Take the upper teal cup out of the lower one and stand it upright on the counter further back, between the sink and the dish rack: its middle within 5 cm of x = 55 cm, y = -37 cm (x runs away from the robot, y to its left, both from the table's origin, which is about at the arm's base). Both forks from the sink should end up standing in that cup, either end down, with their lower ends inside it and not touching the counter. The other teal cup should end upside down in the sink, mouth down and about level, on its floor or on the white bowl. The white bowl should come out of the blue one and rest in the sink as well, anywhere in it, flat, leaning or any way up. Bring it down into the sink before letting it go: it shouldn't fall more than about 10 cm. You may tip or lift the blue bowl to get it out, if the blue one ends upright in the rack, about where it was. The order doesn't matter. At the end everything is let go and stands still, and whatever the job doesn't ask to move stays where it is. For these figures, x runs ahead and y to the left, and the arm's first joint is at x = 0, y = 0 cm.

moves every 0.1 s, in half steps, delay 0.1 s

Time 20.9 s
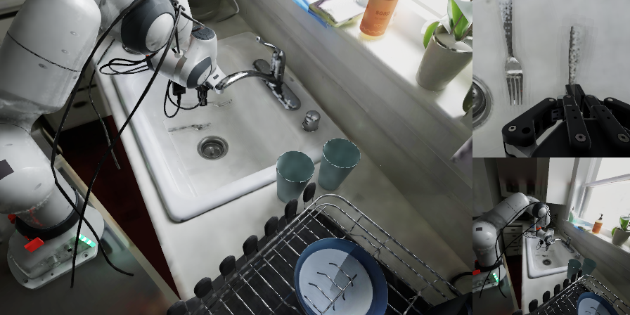C555 R466722470490598518489481598010e447575385

R480474473495500505490
R481482477495500505490
R483484479497500506490
R484482482497500506490
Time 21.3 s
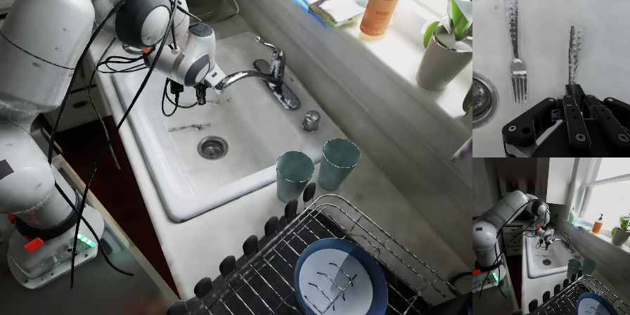C555 R466720469490598517489482598010e446572384

R488482484
R492484487
R495490491
R496496497
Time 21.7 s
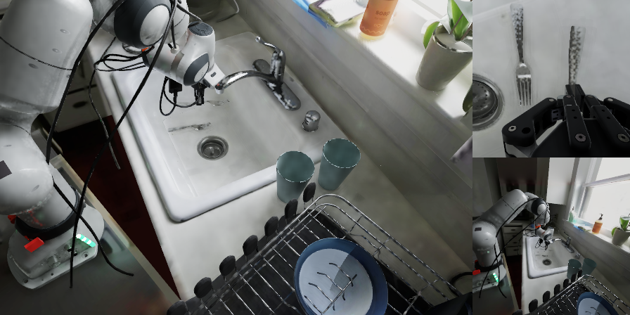C555 R464718467488598516490482598010e447570382

hold
R500504502
R502504502
R502504502
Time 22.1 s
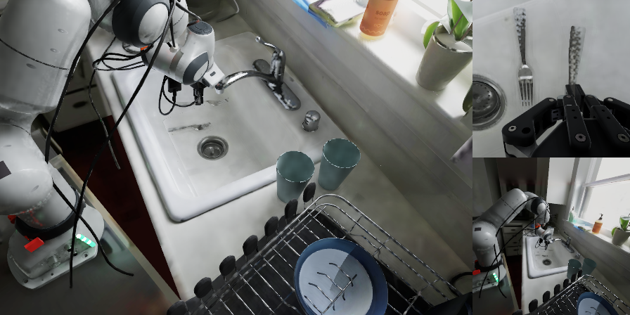C555 R464717466487598516490483598010e447569382

R504504503
R504504503
R503504505
R504504503
R503504505
R503504505
R503504505
R503504505
R503504505
R504504503
R502504502
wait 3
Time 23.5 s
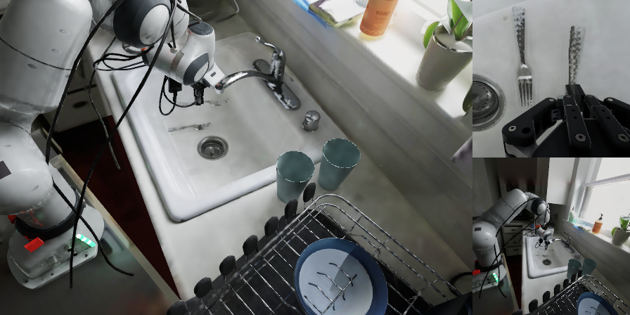C555 R464717467487598516490483598010e447570382

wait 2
R503488494496496497490
R504480488494492497490
R508450471486480496490
R513422455481470493490
R522380434471456490490
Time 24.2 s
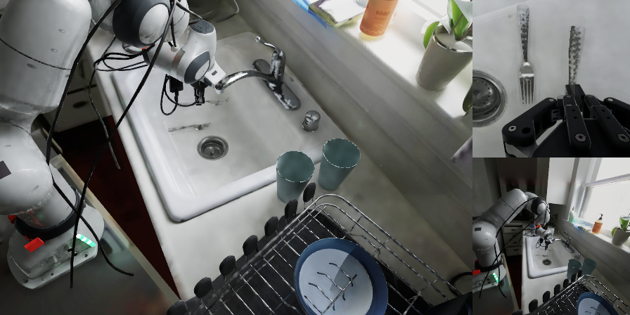C555 R464716465486598513485485598010e446568381

R530350417466446485490
R536330404460440482490
R539324399460438482490
R541324397458436482490
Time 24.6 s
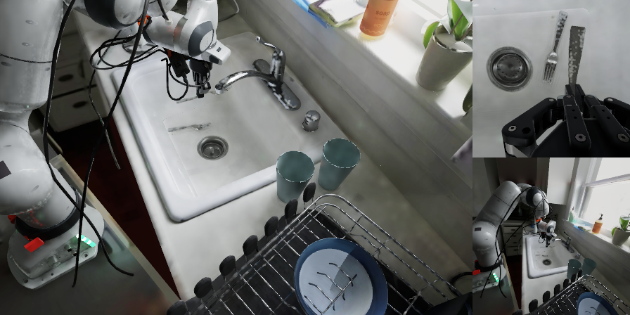C555 R468697457490599494459501591010e440557376

R541328397458434482490
R545332401458434482490
R548334404460434482490
R554336405460432482490
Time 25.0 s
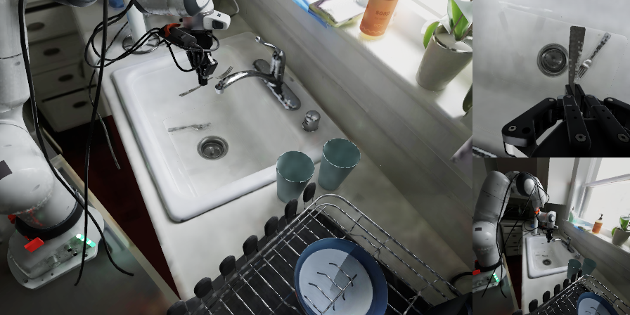C555 R474672444502596473432521571010e430546368

R561338402458432484490
R572346397454432485490
R580354392452434485490
R595368389449434487490
